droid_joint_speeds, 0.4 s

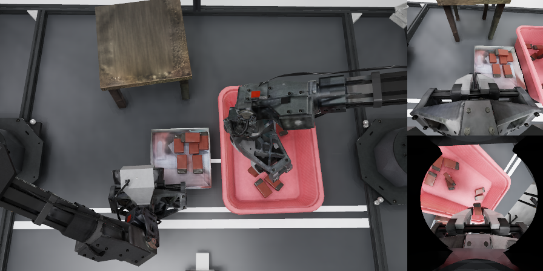R joints -6 15 11 14 81 137, -23 -122 106, -26 -23 -94, -77 -53 34, 24. L joints -27 27 15 -139 -80 40, -31 110 54, 75 4 -66, 5 -100 0, 2. Camera -172 0 795, 29 -1 -96, 0 -100 1

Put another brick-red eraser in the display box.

[0.00, 0.01, -0.02, 0.00, 0.02, 0.01, 0.78, 0.00, 0.00, 0.00, 0.00, 0.00, 0.00, 1.00]
